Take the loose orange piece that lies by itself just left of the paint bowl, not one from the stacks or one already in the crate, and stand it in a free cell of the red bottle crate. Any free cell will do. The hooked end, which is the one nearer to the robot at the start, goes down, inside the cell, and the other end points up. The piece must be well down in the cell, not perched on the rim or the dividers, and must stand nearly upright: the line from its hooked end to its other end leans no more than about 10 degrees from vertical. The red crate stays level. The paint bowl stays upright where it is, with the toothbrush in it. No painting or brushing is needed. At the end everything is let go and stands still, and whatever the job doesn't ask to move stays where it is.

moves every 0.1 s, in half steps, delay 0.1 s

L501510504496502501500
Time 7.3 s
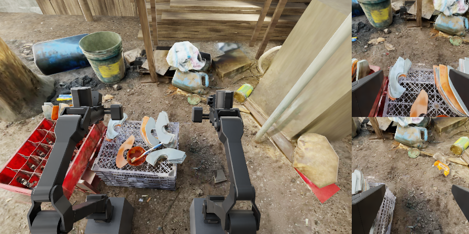C551 R546646374499564577600502499086 L432643374501561579600498500087

L506536513485506506500
L512572524468512509500
L520606529455518515500
L524632526445522515500
L526646516439528516500
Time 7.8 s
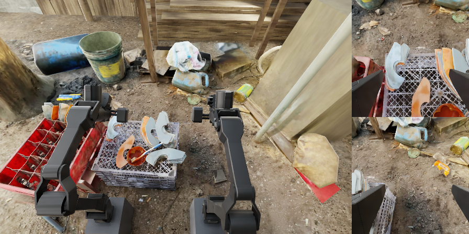C551 R546646374499564577600502499086 L435660379503579561599504490087

L526650504437530516500
L526648492437532516500
L525632482441530513500
L518610477450526510500
L514582476461520506500
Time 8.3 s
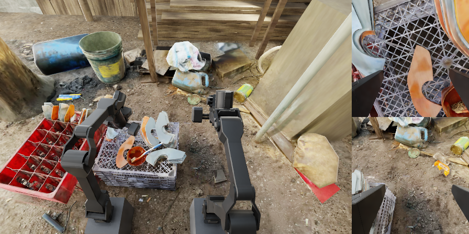C551 R546646374499564577600502499086 L440693377502599515593504464087

L508548485477514502500
L503518496492506501500
hold
hold
hold
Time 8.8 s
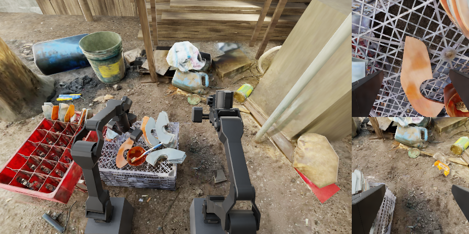C551 R546646374499564577600502499086 L442705374500600497589499455087

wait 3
L500510500502500500484
L502524498500500500484
L501532494
L501530496500500500505
L501524496
L500522498
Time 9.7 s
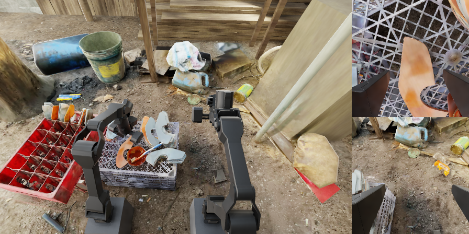C551 R546646374499564577600502499086 L442710373500600497589499455070

L500524498
L499522496
L500518498
L500510500
L500508500
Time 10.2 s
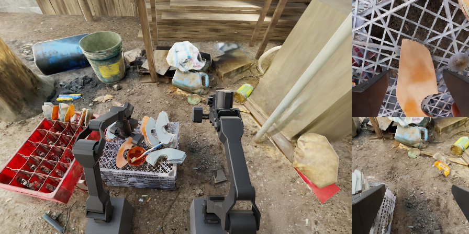C551 R546646374499564577600502499086 L443715373500600497589499455070

L500504498498500500460
L500502498498500500460
L500502498500500500460
L498500498500500500460
L500502498500500500460
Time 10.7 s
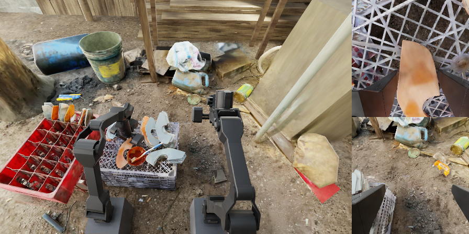C551 R546646374499564577600502499086 L442716373499600497589499455047

L500502500500500500460
L492494497
L487488494
L490478496
L496472499
L500468502
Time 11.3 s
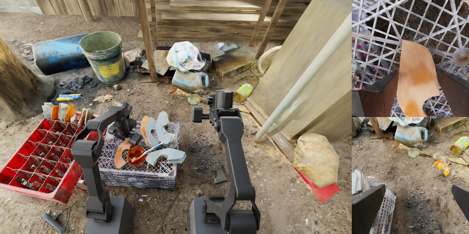C551 R546646374499564577600502499086 L441714372499600497589499455047

L500468502
L500468502
L500468502
L500468502
L500472500
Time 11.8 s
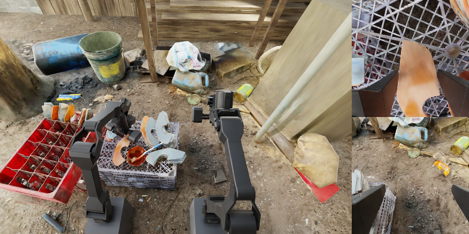C551 R546646374499564577600502499086 L441706372499600497589499455047

L502484502
L502494502
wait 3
L498496502502500500490
L490488511512498500490
L481474517524496502490
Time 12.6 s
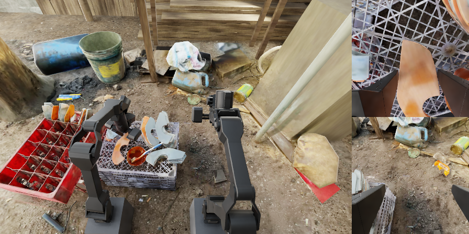C551 R546646374499564577600502499086 L441702373499600498589500455047

L470462526534492503490
L463446530544490503490
L454432533552486504490
L445418530558484507490
L440402523564482508490
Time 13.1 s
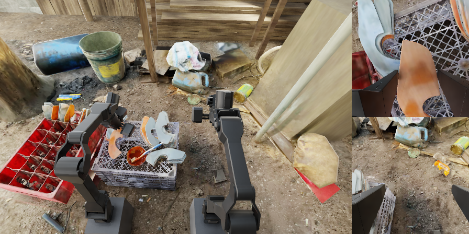C551 R546646374499564577600502499086 L432690380496594533592516465047

L435392512567480509490
L433384499569478511490
L433382485569478513490
L438378472569478513490
L444384459565478510490
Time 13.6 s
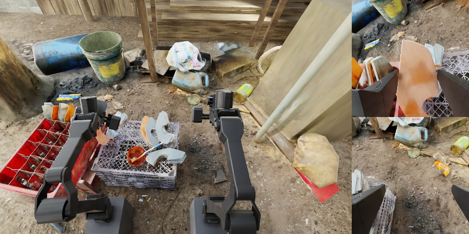C551 R546646374499564577600502499086 L415662381478559577593536498047

L449392449561478510490
L456406444555480511490
L466422444547482510490
L474436449537486508490
L482454459528490504490
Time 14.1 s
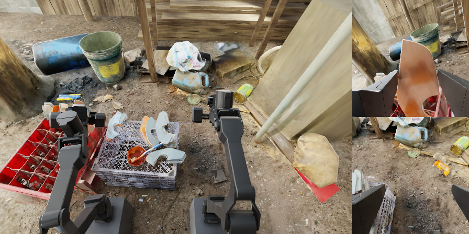C551 R546646374499564577600502499086 L404638369460515590587538532047

L490472474518494503490
L496490489508496501490
hold
hold
hold
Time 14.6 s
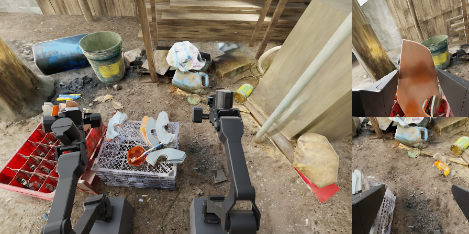C551 R546646374499564577600502499086 L402633365456505590585536540047

hold
L493506495500498500490
L483514491500494500490
L478520488500492500490
L478516488500492500490
L477518490500492500490
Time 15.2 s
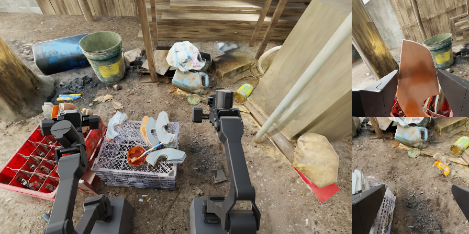C551 R546646374499564577600502499086 L399635363452505588583536543047

L487510494
L487512494500494500490
L481514491500492500490
L478518488500492500490
L478518488500492500490
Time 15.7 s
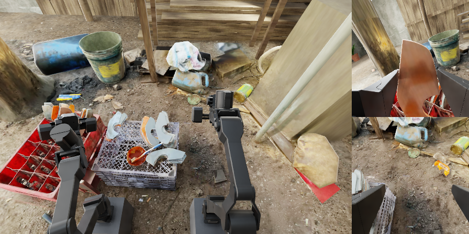C551 R546646374499564577600502499086 L394639361447505585580536548047

L478518488500492500490
L485510494500494500490
L485510494500494500490
L479512491500492500490
L483510491500494500490
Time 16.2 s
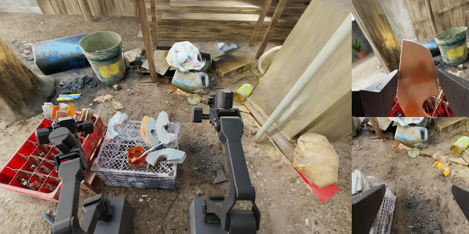C551 R546646374499564577600502499086 L390642359442505581577535553047

L490516496500496500490
L490522496
L492528497
L496530497
L500532500
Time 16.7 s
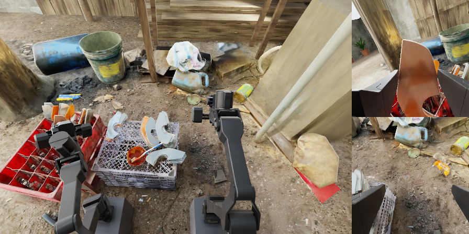C551 R546646374499564577600502499086 L387647357440504580575535555047

L498532500
L498530500
L498530500
L498528500
L498526500
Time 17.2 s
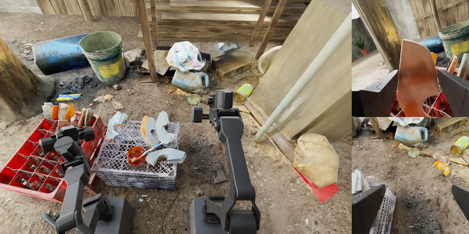C551 R546646374499564577600502499086 L387654357440504580575535555047

L500528500
L500532500
L498532500
L498530500
L498528500
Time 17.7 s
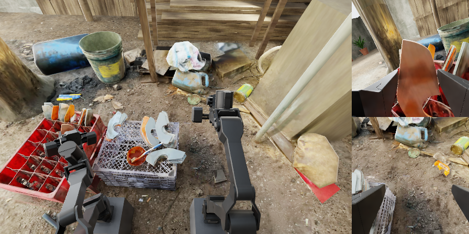C551 R546646374499564577600502499086 L387662356440504580575535555047

L498526498
L500516500
L500514500
L500516500
L500520500
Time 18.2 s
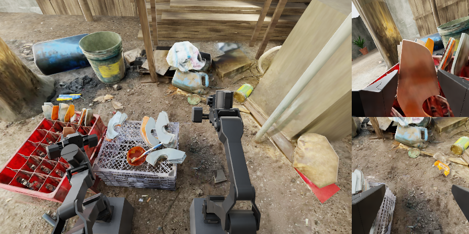C551 R546646374499564577600502499086 L387666356440504580576535555047

L498516500
L498514500
L500514500
L500514498
L498512498
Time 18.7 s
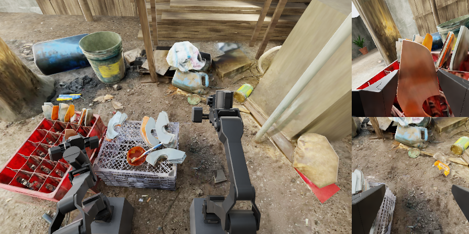C551 R546646374499564577600502499086 L387670356440504580576535555047

L498512500
L500510500
L500510500
L500510500
L500510500
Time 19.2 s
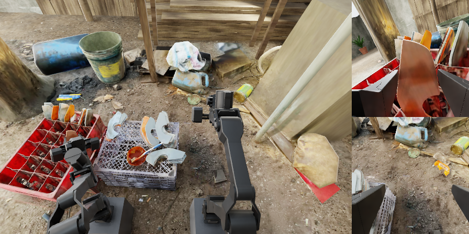C551 R546646374499564577600502499086 L386673356440504580576535555047

L500510500
L498510500
L498510500
L500510500
L500508500
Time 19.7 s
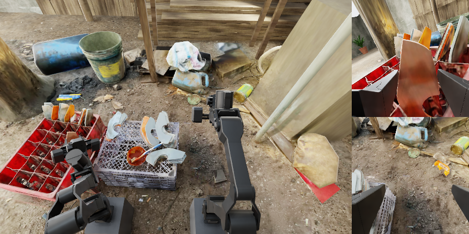C551 R546646374499564577600502499086 L386675356440504580575535555047

hold
hold
hold
hold
L500502500498498500532
L498500498498498500532
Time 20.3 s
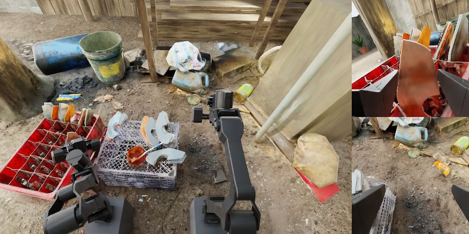C551 R546646374499564577600502499086 L386676356440505580576535555047

L500498500500500500530
L500500500500500500509
hold
hold
hold
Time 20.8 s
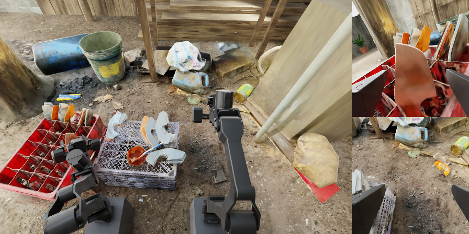C551 R546646374499564577600502499086 L386675356440505580575535555078

hold
L504496490
L509492481
L506494485
L506490487
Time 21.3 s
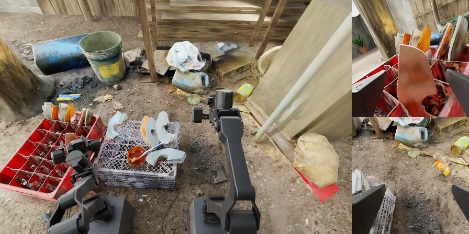C551 R546646374499564577600502499086 L387674354439505579575535555078

L509484483
L509480481
L506486487
L504484490
L503476492
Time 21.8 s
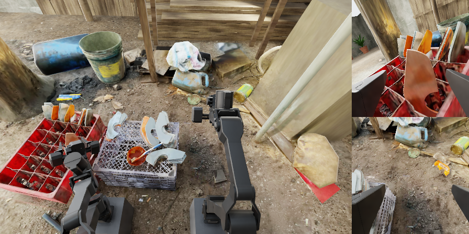C551 R546646374499564577600502499086 L389671350439505579575535555078

L503472492
L506474491
L503486494
L500494498
hold
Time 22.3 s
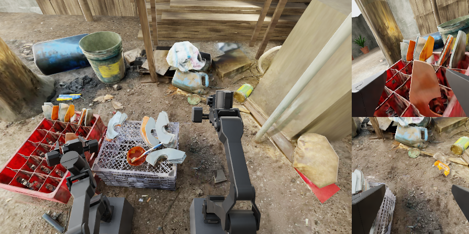C551 R546646374499564577600502499086 L389665349439505579575535556078

hold
hold
hold
hold
hold
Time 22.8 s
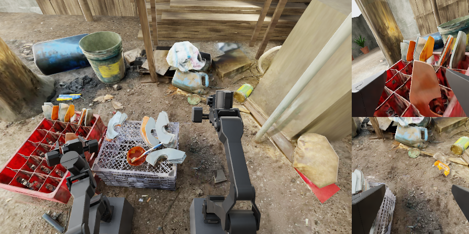C551 R546646374499564577600502499086 L389665349439505579575535556078

hold
hold
hold
hold
hold
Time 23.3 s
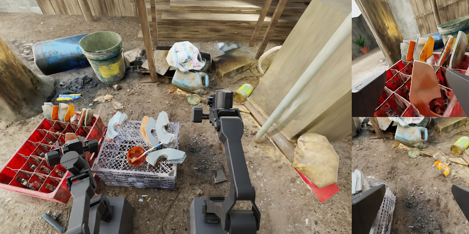C551 R546646374499564577600502499086 L389665349439505579575535556078

hold
hold
hold
hold
hold
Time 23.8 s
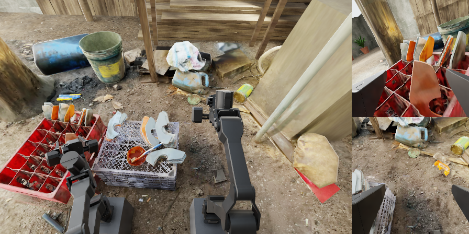C551 R546646374499564577600502499086 L389665349439505579575535556078

done
